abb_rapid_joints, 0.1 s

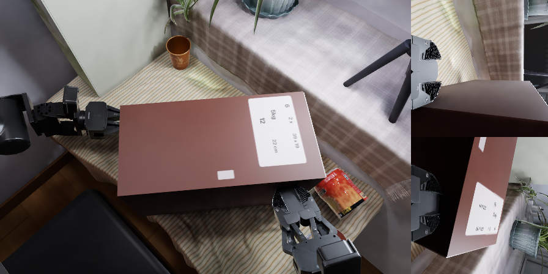R joints 17 -41 1 -104 -17 -3 43, 405 -202 181, 53 76 -38, 85 -52 14, 0. L joints 14 36 -28 -75 23 -35 -19, 359 168 66, 74 -63 -22, -65 -76 -1, 0. Camera 189 -185 768, 30 28 -91, 68 -73 0
T_ROB_R: MoveAbsJ [17.3,-41.5,1.2,-104.2,-16.8,-2.8,43.5], vmax, fine, tool0;
T_ROB_R: g_MoveTo 0.0;
T_ROB_L: MoveAbsJ [13.6,36.1,-27.6,-75.1,23.2,-34.6,-19.3], vmax, fine, tool0;
T_ROB_L: g_MoveTo 0.0;

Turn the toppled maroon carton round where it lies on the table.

T_ROB_R: MoveAbsJ [15.8,-41.1,1.9,-102.7,-17.2,-3.9,44.8], vmax, fine, tool0;
T_ROB_L: MoveAbsJ [14.7,36.3,-28.5,-76.0,22.1,-34.8,-19.5], vmax, fine, tool0;
